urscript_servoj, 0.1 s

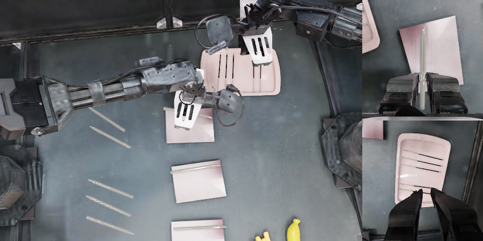R joints -38 -2 14 0 65 -44, 245 -167 169, 13 17 -98, 99 7 15, 9. L joints 16 35 -18 2 74 31, 139 -18 56, 1 1 -100, -96 28 -1, 7. Camera -184 14 937, 32 -2 -95, -10 -100 -1
servoj([-0.6708, -0.0321, 0.2384, 0.0029, 1.1306, -0.7698]) # right
rq_move(217) # right
servoj([0.2827, 0.6070, -0.3219, 0.0272, 1.2829, 0.5356]) # left
rq_move(225) # left

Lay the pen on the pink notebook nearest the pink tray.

servoj([-0.6823, -0.0105, 0.2496, 0.0095, 1.0935, -0.5774]) # right
rq_move(218) # right
servoj([0.2897, 0.6238, -0.3199, 0.0231, 1.2504, 0.3638]) # left
rq_move(255) # left
